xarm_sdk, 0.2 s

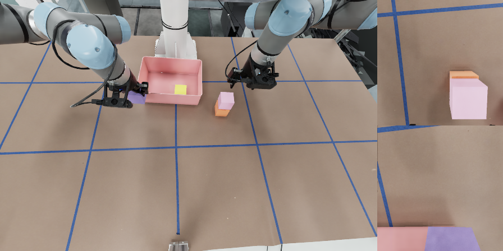R 417 -164 185, -31 3 -95, -10 -100 0, 58. L 404 277 199, -10 1 -99, -8 -100 0, 87. Camera 801 8 698, -41 7 -91, 5 100 5
right.set_servo_cartesian([417.0, -163.5, 184.9, 179.9, 18.0, -5.6])
right.set_gripper_position(568)
left.set_servo_cartesian([403.7, 277.2, 198.5, -179.8, 6.0, -4.7])
left.set_gripper_position(846)

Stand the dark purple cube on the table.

right.set_servo_cartesian([454.8, -220.2, 94.1, 179.8, 18.0, -5.6])
right.set_gripper_position(174)
left.set_servo_cartesian([403.8, 277.2, 198.4, -179.8, 6.0, -4.7])
left.set_gripper_position(850)
